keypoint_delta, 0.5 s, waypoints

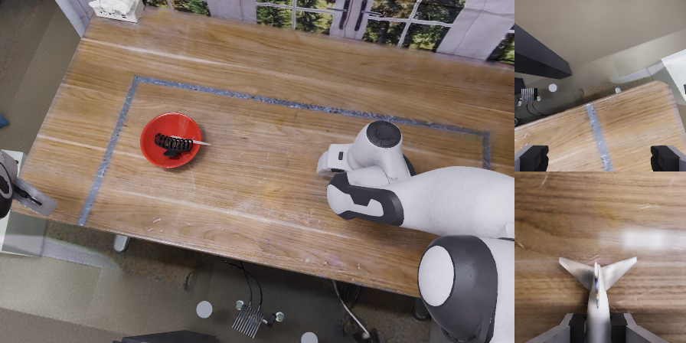R 254 1002 354, 0 100 0, -98 0 19, 16. L -487 801 254, 1 100 0, -86 1 51, 74. Camera 1022, 0 94 35, 100 0 0

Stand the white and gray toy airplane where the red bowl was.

R500502499525501495474501505 L500500500
